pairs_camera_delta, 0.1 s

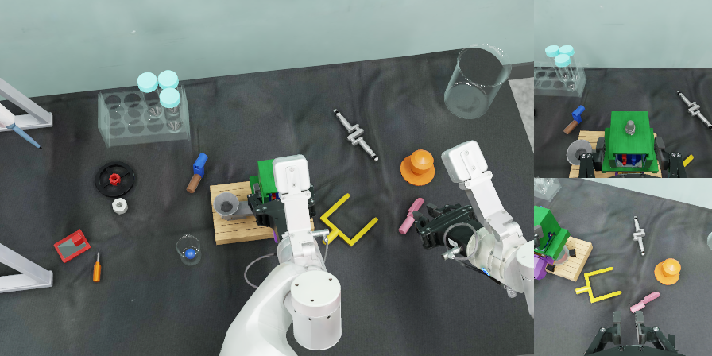R 239 55 987, -33 -25 91, 88 -42 20, 17. L 19 19 1018, -16 -57 81, 98 -16 9, 59. Camera 1083, 0 -44 -90

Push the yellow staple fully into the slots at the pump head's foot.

R: position x=+0 y=+0 z=+0 | L: position x=+6 y=+7 z=-25 rotation rx=-1.5 ry=+1.8 rz=+4.0 grip=-1
